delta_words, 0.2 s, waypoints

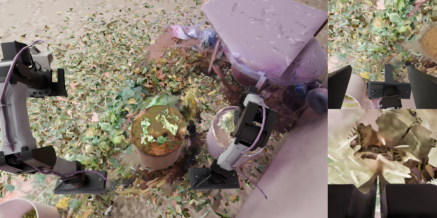R 411 910 439, 32 94 -6, -20 0 -98, 3. L -422 616 422, -3 87 50, 100 1 6, 87. Camera 1218, 1 86 50, 100 -2 0

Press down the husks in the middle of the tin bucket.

R left 18 down 33 near 15 tipnear 3 cw 2 tipleft 4 close 1 L right 0
